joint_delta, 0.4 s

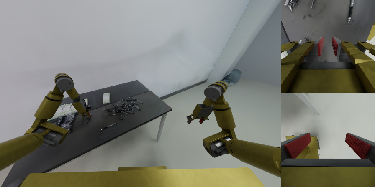R joints -58 84 -109 117 24 -143 -147, 414 -430 55, 1 -1 -100, 1 -100 1, 83. L joints -136 -73 119 -105 -46 132 18, 461 422 102, 0 0 -100, -90 -44 0, 23. Torso joints 107. Base. Camera 58 -4 637, 80 0 -60, -2 -100 -2

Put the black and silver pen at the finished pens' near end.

L552402601488569475383503 B500500502
